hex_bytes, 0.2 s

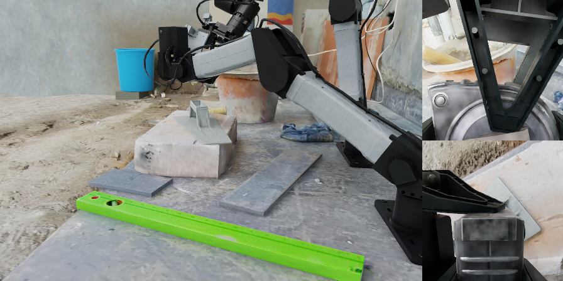R 11 64 1092, -55 81 -23, 40 49 78, 37. L -4 78 1083, 55 1 83, 81 21 -54, 71. Camera 305, 0 27 96, 100 0 0

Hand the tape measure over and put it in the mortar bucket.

7FD80780A8147F2811FFF8008008008008008000FE
